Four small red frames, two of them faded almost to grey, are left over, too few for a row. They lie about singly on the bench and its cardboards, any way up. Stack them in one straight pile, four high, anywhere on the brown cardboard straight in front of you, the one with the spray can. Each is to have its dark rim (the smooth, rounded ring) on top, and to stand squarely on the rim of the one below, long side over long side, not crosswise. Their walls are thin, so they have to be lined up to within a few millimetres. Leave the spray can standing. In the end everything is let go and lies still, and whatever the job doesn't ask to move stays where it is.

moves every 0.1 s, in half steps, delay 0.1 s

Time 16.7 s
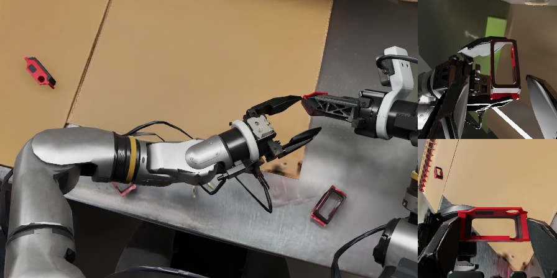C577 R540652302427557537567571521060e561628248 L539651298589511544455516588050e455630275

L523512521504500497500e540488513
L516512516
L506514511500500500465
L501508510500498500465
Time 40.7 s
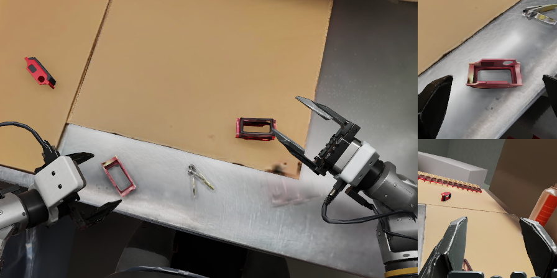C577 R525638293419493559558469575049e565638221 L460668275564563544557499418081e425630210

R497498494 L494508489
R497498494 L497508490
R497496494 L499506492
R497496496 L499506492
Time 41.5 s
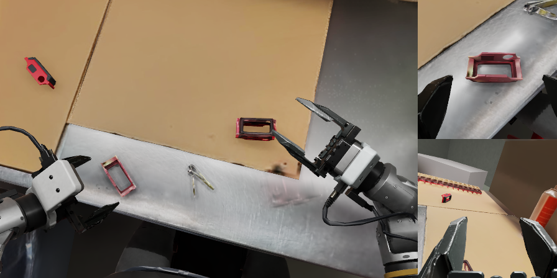C577 R525638293419492558558469576049e565638220 L460669273563564545558500419081e426630209

hold
hold
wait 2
L503504504
L505508505
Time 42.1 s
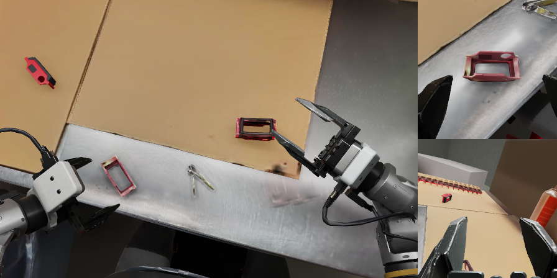C577 R525638292419492558558469576049e565638220 L460669273563564544558499419081e426630209

L510520511
L512532517
L517536518
L518536514498498500500
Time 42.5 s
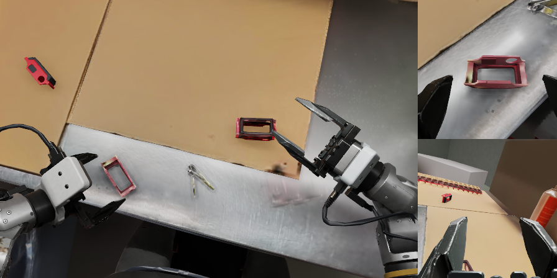C577 R525638293419492558558469576049e565638220 L462673276563564545558500419081e426633211

L515528510
L513520508
L509514505498500500468
L506510501498500500468
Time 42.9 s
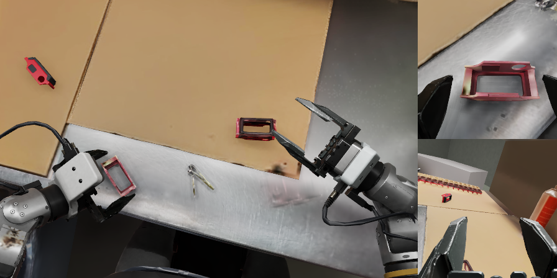C577 R525638293419492558558469576049e565638220 L464677278563564545558499419075e427636214

L504506499498500500481
L502504500498500500490
L500504500498498500490
L500504498498498500490
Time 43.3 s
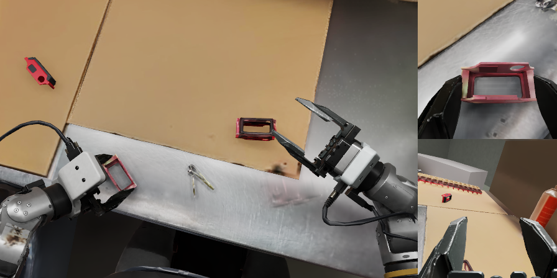C577 R525638293419492558558469576049e565638220 L465677278563564545558499419060e427636214

L500496500
L500488500
L506478501493500493490
L510468503490502487490
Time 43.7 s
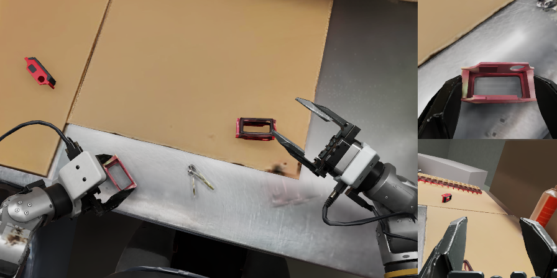C577 R525638293419492558558469576049e565638220 L465677278562565544560498420060e427637215

L521470507483504476490
L527478508478504471490
L534484512473502465490
L536486509471502463490
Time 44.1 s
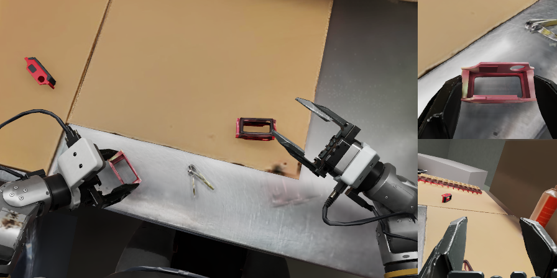C577 R525638293419492558558469576049e565638220 L469673280572559536557480420060e427638220

L543478508469504464490
L547472508469504462490
L552466509469504462490
L552462511469502462490
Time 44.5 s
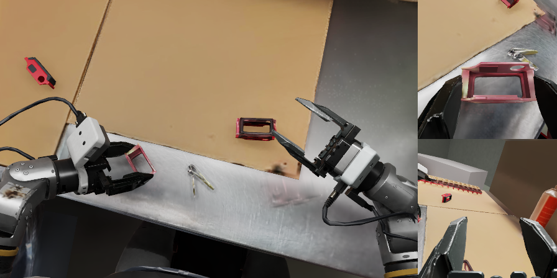C577 R525638293419492558558469576049e565638220 L476669282583550527550459424060e428641227

L554460511467504462490
L552460511467504462490
L552460513469504462490
L552460513469504462490
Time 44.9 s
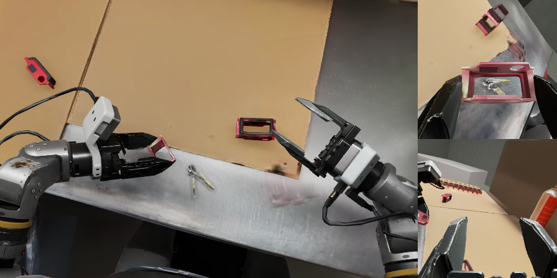C577 R525638293419492558558469576049e565638220 L485663285592535518537436433060e432645236

L552460513469504462490
L550458514469504462490
L552456515471504462490
L550456516471504463490
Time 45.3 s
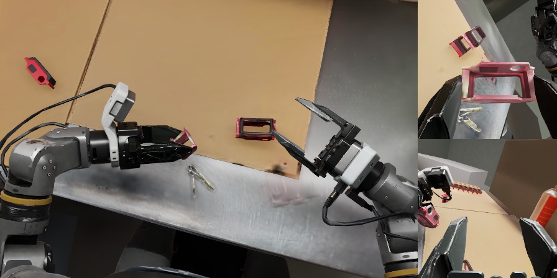C577 R525638293419492558558469576049e565638220 L494657288598517512520418446060e439648243

L549454518471504463490
L549452518471504462490
L549450520473504461490
L549450520472504459490
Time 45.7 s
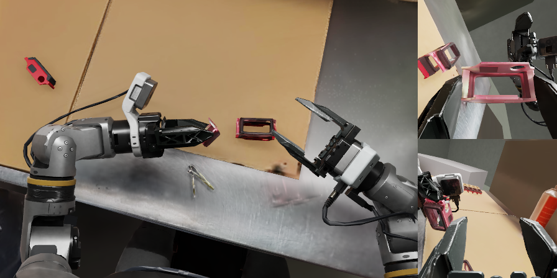C577 R525638293419492558558469576049e565638220 L503651291600498509502407462060e447651248

L547450520475502461490e538500525
L547450520475502461490e535498522
L549446520474504459490
L553444519474504459490
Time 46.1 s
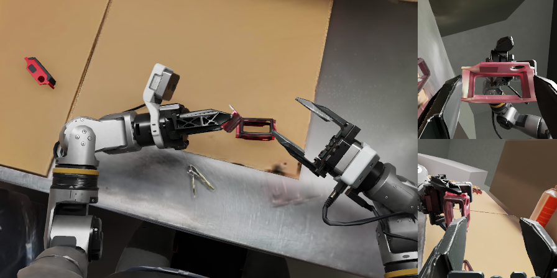C577 R525638293419492558558469576049e565638220 L511645294597479510482404479060e454652252

L547450520475504463490
L541450521477502465490
L528460516484502472490
L522466513491500479490
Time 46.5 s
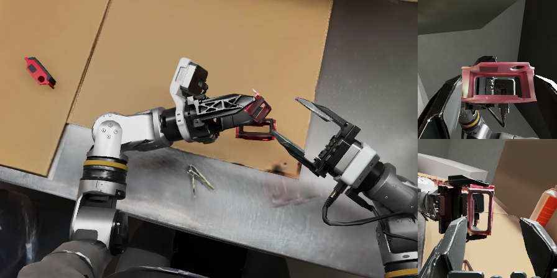C577 R525638293419492558558469576049e565638220 L519640297592463514463407495060e462652254

L513474506498500486490
L507476505501500490490e497496508
L504478501503502494490e493496509
L506480497503504494490
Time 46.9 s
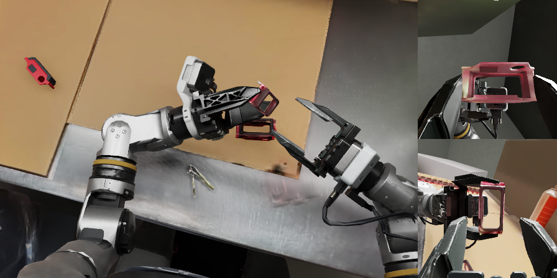C577 R525638293419492558558469576049e565638220 L520638299589458517458409499060e464651255

L506482497503502496490
L504482499503502496490
L504484499503502496490
L504488499
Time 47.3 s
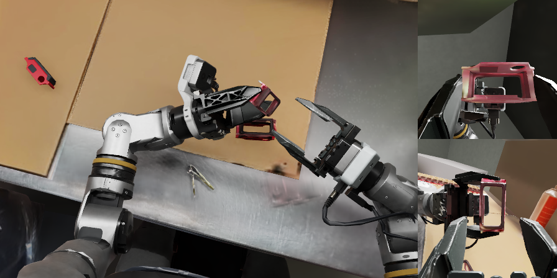C577 R525638293419492558558469576049e565638220 L521636298589457515457410498060e464651255

L500494500
hold
hold
hold
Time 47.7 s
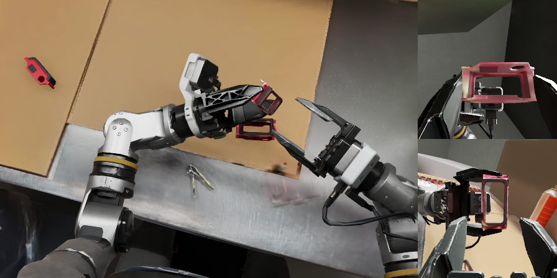C577 R525638293419492558558469576049e565638221 L521636298589456515456410498060e464651255

hold
R498498502
R495498505
R485496512500502502500
R478494517500504502500
R470494518502504502500
R470494518
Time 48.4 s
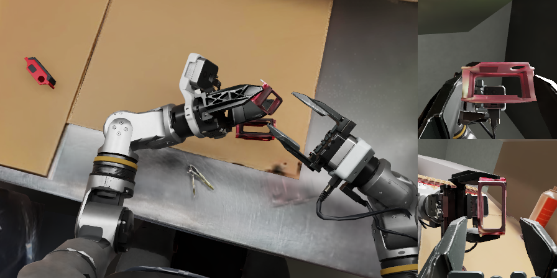C577 R523637295421490560560469574049e564638222 L521636298589456515456410498060e464651255

R470494520502502502500
R478496515
R483498510502502502466
R489500506500500500466
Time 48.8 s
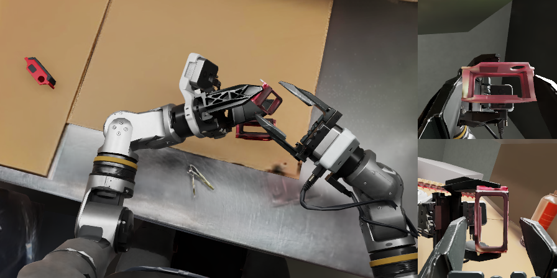C577 R519636298421489561561469573036e563639225 L521636298589456515456410498060e464651256

R492500503500500500479
R496500503500500500488
R496500503500500500488 L502500498500500500521
R496500503500500500488 L502500498500500500521
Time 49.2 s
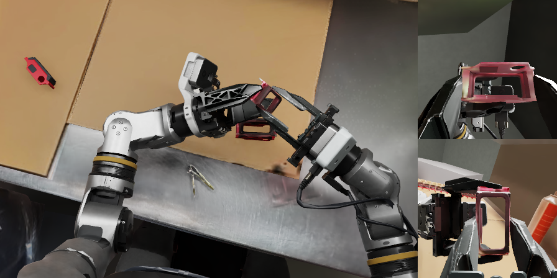C577 R518635298421488560561469573028e562640225 L521636299589456516456410498065e463651256

R496502503 L502500498500500500514e492500501
Le490500501
hold
hold
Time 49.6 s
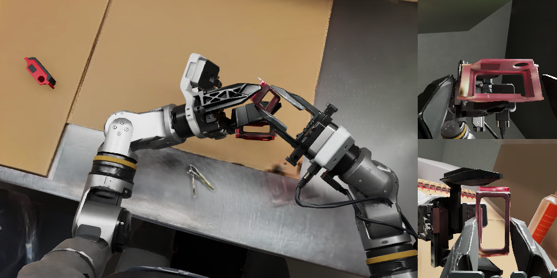C577 R518636298421489561561469573028e562640225 L521636298589456514456410498079e463651256

hold
L488506500
L478510499
L469512496
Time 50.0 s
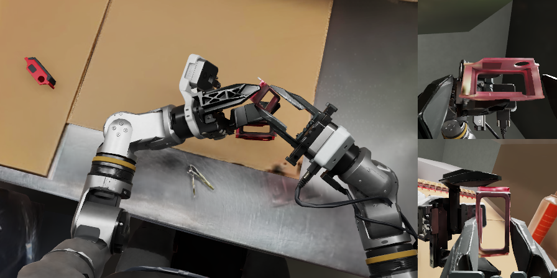C577 R518636299421489561561469573028e562640225 L520636298589456515456410498079e462651255

L471512494
R500506500495498493490 L471514494
R498512500490496485490 L471512494
R498514498487494481490 L469514494
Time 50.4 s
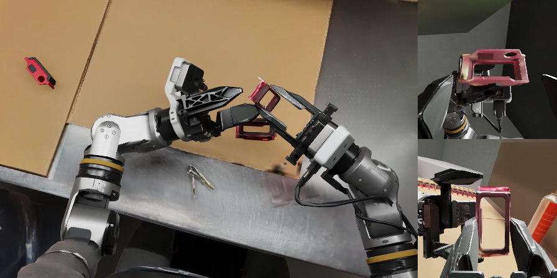C577 R518637299421493560559469574028e563639226 L514638298588456516455411498079e458651254

R496512497487492481490 L469514494
R495518495485490476490 L469512496
R495522495480488470490 L471510498
R496526497478488469490 L471510498
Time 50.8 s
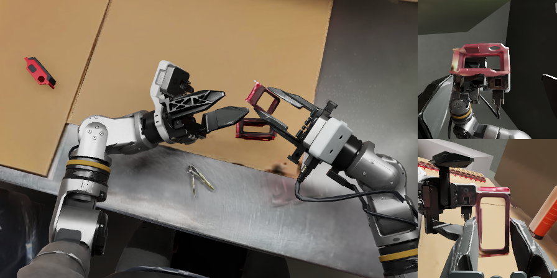C577 R518640299418511556550467580028e566635228 L509639297588455515455411497079e454651254

R496528497476488469490 L471510498e468490500
R497528496474490469490 L469510498e466490500
R497528494473490467490 L470504500
R499530494473490467490 L470502500
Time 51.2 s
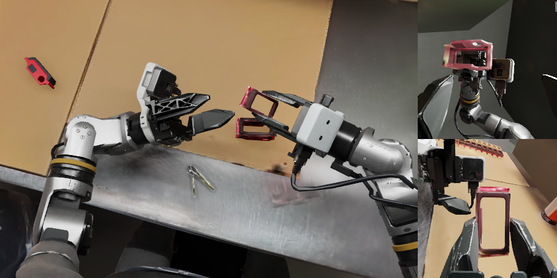C577 R517645299419535547538470587028e569629232 L504641296589456514456410498079e449649254

R499530494475490467490 L468504500
R501530496475490465490 L472502502
R503530496475490465490 L480502503
R506530497475490467490 L482498504
